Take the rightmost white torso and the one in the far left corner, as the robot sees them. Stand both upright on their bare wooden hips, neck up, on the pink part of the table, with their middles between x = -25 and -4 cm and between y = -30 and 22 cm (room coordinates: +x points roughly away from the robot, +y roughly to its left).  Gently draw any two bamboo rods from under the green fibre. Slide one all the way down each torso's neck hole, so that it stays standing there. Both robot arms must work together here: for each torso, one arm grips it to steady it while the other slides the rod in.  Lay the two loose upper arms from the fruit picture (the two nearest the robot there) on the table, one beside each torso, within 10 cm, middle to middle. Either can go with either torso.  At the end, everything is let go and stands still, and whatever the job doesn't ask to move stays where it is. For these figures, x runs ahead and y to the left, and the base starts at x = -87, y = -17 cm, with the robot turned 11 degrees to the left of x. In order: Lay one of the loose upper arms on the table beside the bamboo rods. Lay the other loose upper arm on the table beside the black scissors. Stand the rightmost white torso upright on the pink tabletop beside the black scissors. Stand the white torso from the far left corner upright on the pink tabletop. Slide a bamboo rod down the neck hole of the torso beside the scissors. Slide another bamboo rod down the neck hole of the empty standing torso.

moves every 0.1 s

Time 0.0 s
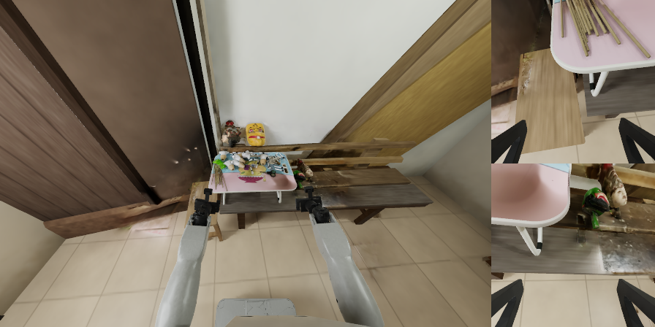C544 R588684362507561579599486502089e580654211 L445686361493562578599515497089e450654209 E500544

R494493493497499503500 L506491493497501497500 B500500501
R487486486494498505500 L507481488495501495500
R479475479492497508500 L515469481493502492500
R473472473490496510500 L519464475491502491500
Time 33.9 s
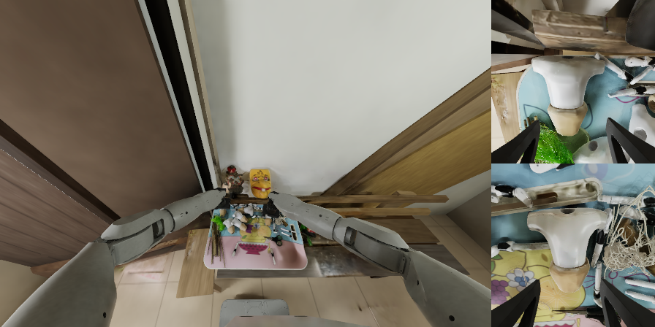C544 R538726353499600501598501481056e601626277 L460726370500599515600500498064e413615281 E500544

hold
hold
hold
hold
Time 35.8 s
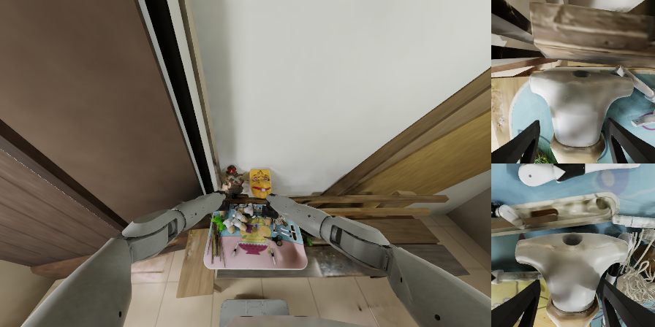C544 R538737357499600501598502482056e591628279 L457737372499599515600501500064e422619283 E500544

L503501498
L502500498
R501499500500499499480 L501500499500500500473
R501499500500499500480 L501500499500500500473
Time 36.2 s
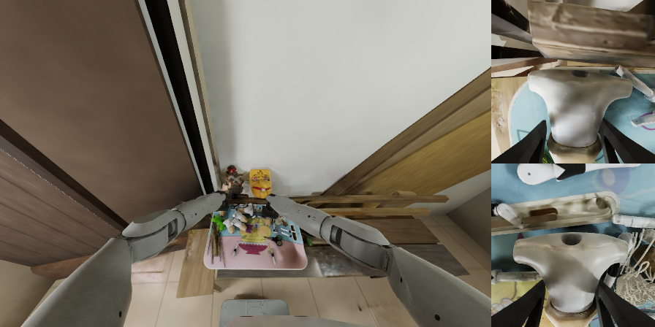C544 R538737356499600501598501483045e591628279 L457737372499599515600501500050e422619283 E500544

R500498500500500500490 L500501498500500500486
R500498501500500500493 L501500498500500500490
R500498501500500500493 L501500499500500500490
R500498500500500500493 L500500499500500500490
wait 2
R500489501 L500490499
R500480501 L500481499
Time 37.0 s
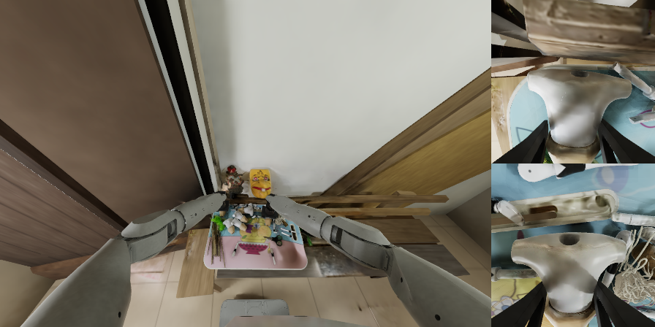C544 R537736356500600500599501484044e592628279 L458736371499599515600501499048e421618283 E500544

R497471499 L500471498
R502466500 L495464501
R504470498 L493466502
R503477496 L495470503
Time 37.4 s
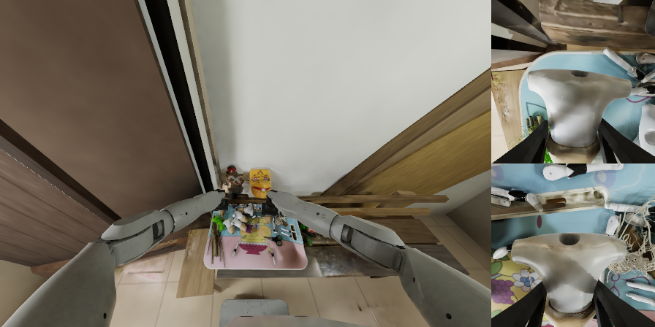C544 R537724355499600501599501484044e599625279 L457727368498599515600502499048e412615281 E500544

R502488496 L497482502
R501496498 L499491502
L500495502
L500495503
L500495503
L500495503
L499495503
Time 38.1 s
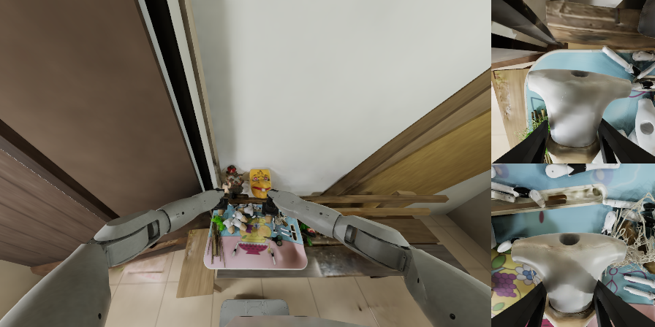C544 R537722354499600501599501484044e601625278 L457725368499599515600501499048e410614280 E500544

L500496503
L500497502
L500498501
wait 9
R501497495504498501490 L503495493504501498490
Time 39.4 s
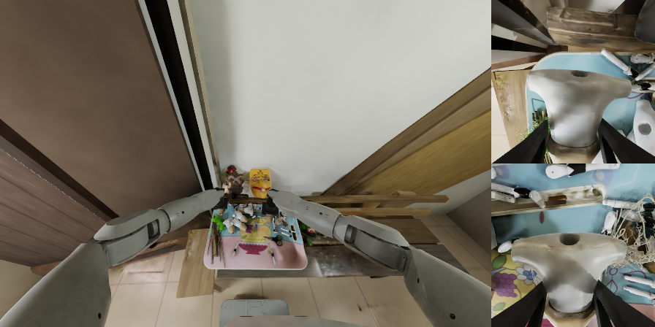C544 R537722355499600502599502484044e603625278 L458723369499599516600501499048e408613280 E500544

R502496491508496502490 L506491487508502497490
R504496483512494504504 L507487477512504495490
R508497478514493504500 L506488468514506494490
R509498473515493504490 L506486464515506494490
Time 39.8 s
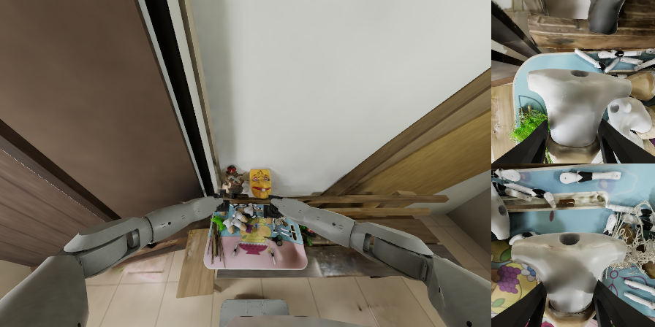C544 R537719351492597521599510493044e614624272 L463716363509593535599493493048e398611272 E500544

R509497473516493504490 L506486464516505494490
R505498482509495502504e524491488 L504492475509503496490
R505498482509495502500e522490489 L506494474509504496490
R504492487515493504490 L511490474514505495490
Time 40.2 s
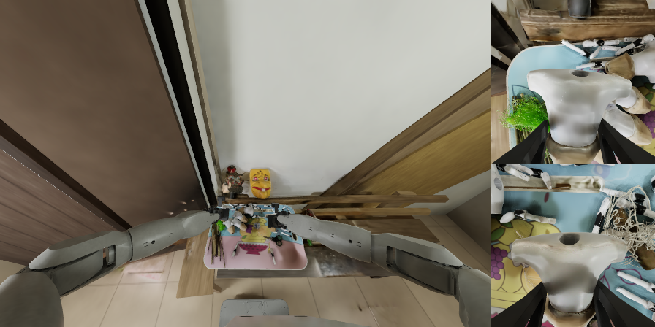C544 R539719342487592537599513503044e625622264 L466712353517585550598489485048e388610263 E500544

R500489482518492507490 L517488466517507492490
R510497476517493504504 L513494462516506493490e484504467
R512504469515492503500 L514500460516506494490e489509467
R509505467515492504500 L516507455515506494490
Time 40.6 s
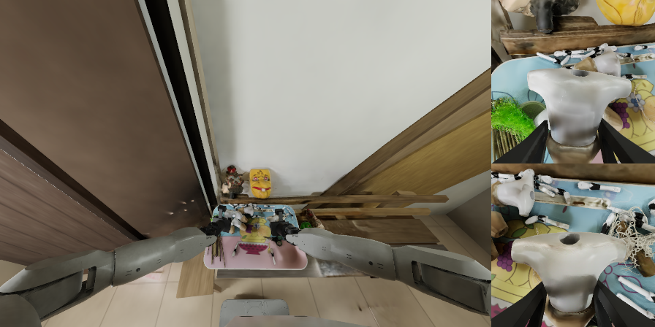C544 R541716337477580555597517516044e634620256 L472708343529569566595485474048e383611253 E500544

R504500481509495503490 L511505471508503496490
R505500484508495503490 L512504477508503495490
R504496485514493504504 L517502476514505494490
R501497487511495503500e507502480 L514503479511504496490
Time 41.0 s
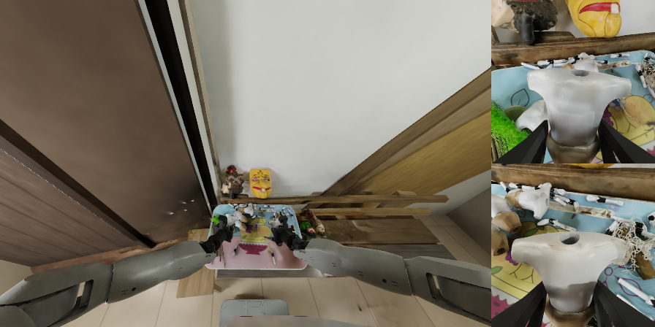C544 R543715331467565568594518528044e639619249 L478707334538551577592484465048e382614246 E500544

R505505478508495502500e507503477 L516512471508504496490e507516481
R505507471511493504500 L519511469512505494490e510521478
R505503480509495503490 L516510472510504495490
R508505481509496502490 L518513469509504495490
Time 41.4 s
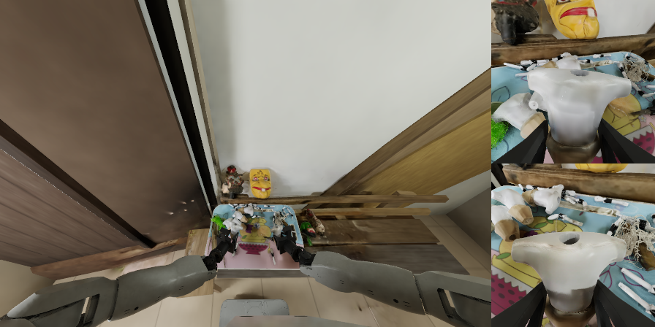C544 R544717322460554574591518537044e641620241 L484711323546538581589484457048e386621240 E500544

R506502481513494503504 L520510469513505494490
R504501485511495503500 L518507476510504495490
R506504482510495503500e501505480 L518510474509504496490e515519481
R505504478513493504500e500507477 L520508471513505494490e520523476
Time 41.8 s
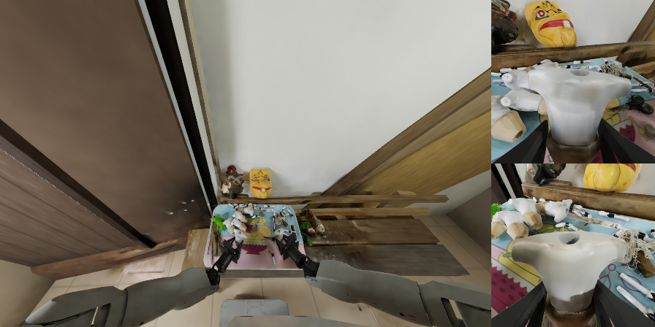C544 R546715318452537579587514546043e642621237 L490712316553519583585487449048e391627236 E500544

R505506477509494503500 L515510472510504495490
R506508475509494502500 L519515467508504496490
R505504475514493503500 L521510468512505495490
R505503474516492505500 L517513475510504495490e527523476
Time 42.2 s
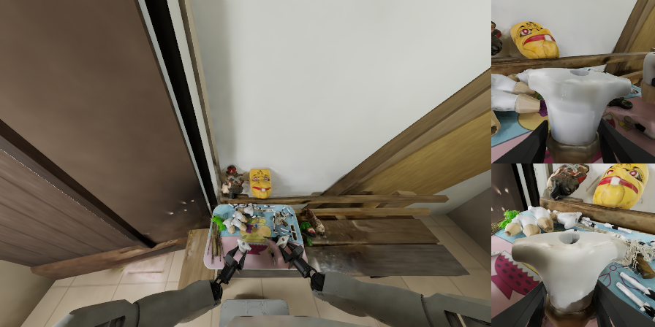C544 R550717310444520580583508556043e641624230 L496717305559503581581491441048e398635229 E500544

R508508474515492504500e490513477 L515516480507503496490e528523470
R502511478512494503500e486517477 L508520484503501497490
R500515477509495503500 L507525483
R495520482504496502500 L504519487
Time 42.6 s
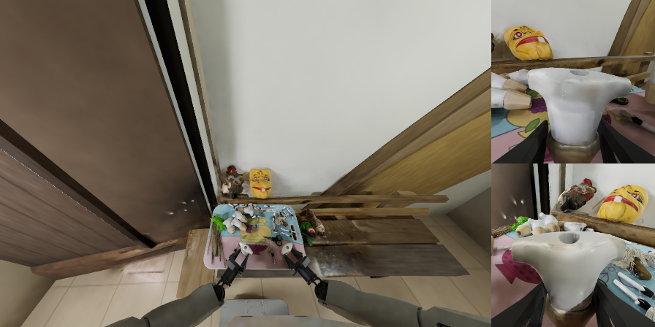C544 R553721303437505578578501563043e637629223 L498724303560497580579491440048e408642219 E500544

R495521490 L503513488e517509476
R497516495 L504507493e514507482
R493513489 L503506496
R494508491 L504504494
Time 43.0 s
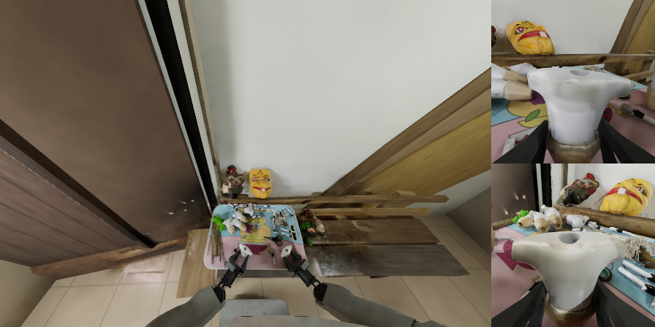C544 R553727302437505578578502563043e631635216 L498726303559497580580491441048e412645213 E500544

R496505496 L503501495
R495503497 L502499496501500500528e506502489
R496502496 L502499496500501500528e506502489
R496501497 L503501493499500499520
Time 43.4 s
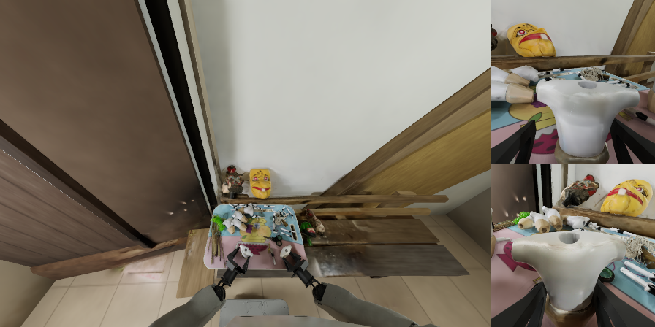C544 R553727302437503578578502563044e629636215 L498726303559496580580491441073e414646211 E500544

R497501497 L504503491
R497501496 L501499498
R497501496 L500498501
R497501497
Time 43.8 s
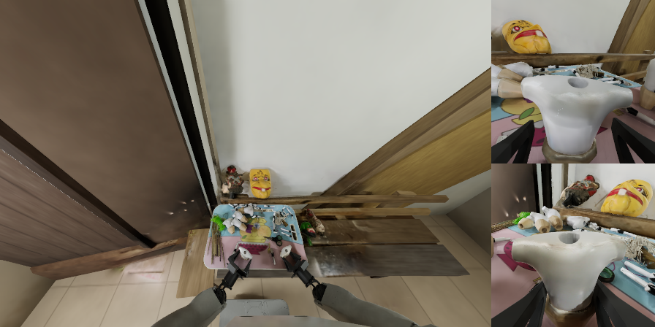C544 R553727302437503578578502563044e629636215 L499727301560497580579491440075e414646211 E500544

R497500498
R498500498
L493498490
L486496481
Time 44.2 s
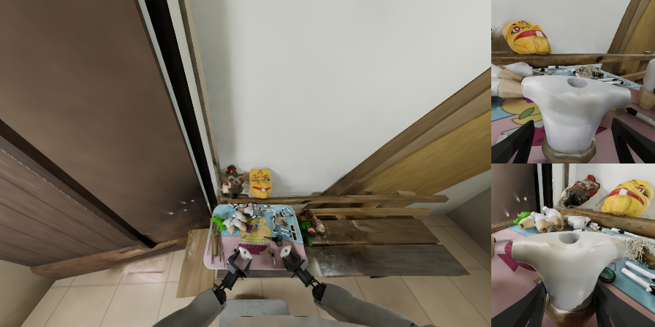C544 R552727302437503578578502563044e629636214 L499726300560496580579490440075e413645209 E500544

L478495474497498502500
Re495502488 L473497472494496503500
Re494503485 L473497480490493506500e477482468
R500501496 L476497487487491507500e480483468
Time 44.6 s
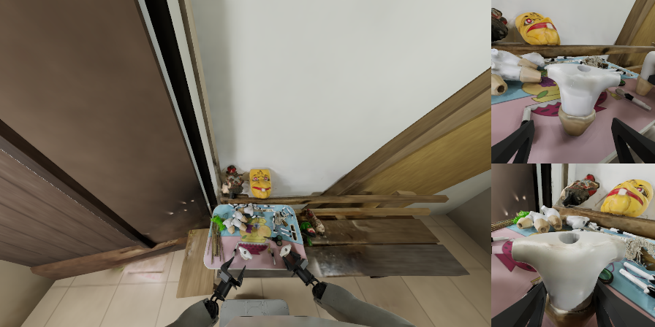C544 R553727303437504578578501563044e628637212 L490726292556505583583490444075e406641200 E500544

R499499496 L478494493486488507500
R501499502 L484494492486490506500
R502499503500500499490e494503487 L483495495486490507500
R502500502e492504484 L481495497486489507500
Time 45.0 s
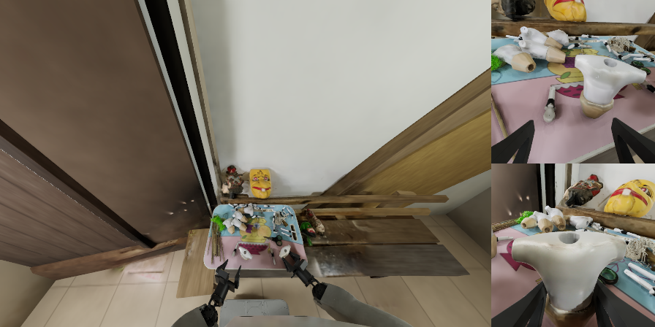C544 R552727302436503576577501564044e627638210 L483725290540528587592489461075e399635192 E500544

R501501497499501500504 L481494499487489507500
R498499495 L484494499486490506500
L486495498486490505500
R502499502e492503487 L486496499486490505500e498495492
